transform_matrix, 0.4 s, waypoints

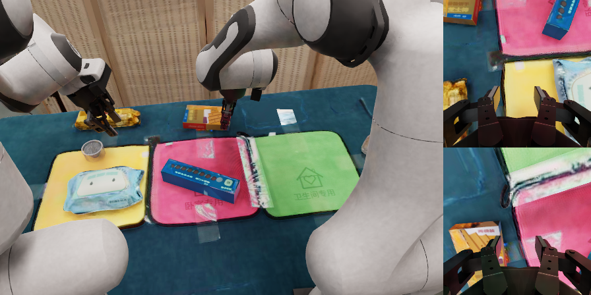R 543 -51 81, 2 15 -99, -97 24 2, 46. L 499 267 126, -1 -36 -93, -100 5 -1, 47. Camera -183 -1 771, 66 -3 -75, -7 -100 -2
right matrix: -0.244 -0.970 0.018 0.543 -0.957 0.244 0.154 -0.051 -0.154 0.021 -0.988 0.081; gripper: 0.046
left matrix: -0.053 -0.999 -0.010 0.499 -0.932 0.053 -0.358 0.267 0.358 -0.010 -0.934 0.126; gripper: 0.047

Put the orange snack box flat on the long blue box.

right matrix: -0.161 -0.986 0.050 0.610 -0.943 0.169 0.288 -0.099 -0.292 -0.001 -0.956 0.074; gripper: 0.047
left matrix: -0.102 -0.994 -0.029 0.572 -0.940 0.106 -0.324 0.187 0.325 -0.006 -0.946 0.121; gripper: 0.046
